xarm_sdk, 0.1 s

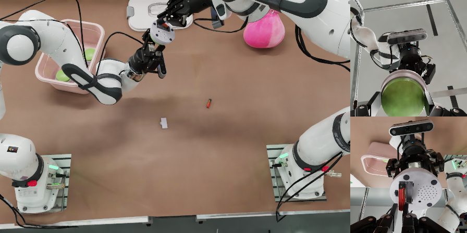R 367 -5 474, 1 81 -58, -100 1 0, 9. L 345 5 412, 1 -50 86, 99 14 7, 67. Camera -272 -23 1195, 39 -1 -92, -5 -100 -1
right.set_servo_cartesian([366.7, -4.5, 473.6, -180.0, 54.3, -90.6])
right.set_gripper_position(93)
left.set_servo_cartesian([344.8, 5.2, 412.3, 4.6, 29.8, -79.7])
left.set_gripper_position(672)

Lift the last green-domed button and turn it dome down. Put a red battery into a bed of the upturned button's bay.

right.set_servo_cartesian([365.9, -6.7, 471.6, -179.9, 54.3, -90.1])
right.set_gripper_position(23)
left.set_servo_cartesian([344.9, 5.4, 412.0, 4.6, 29.8, -79.7])
left.set_gripper_position(278)
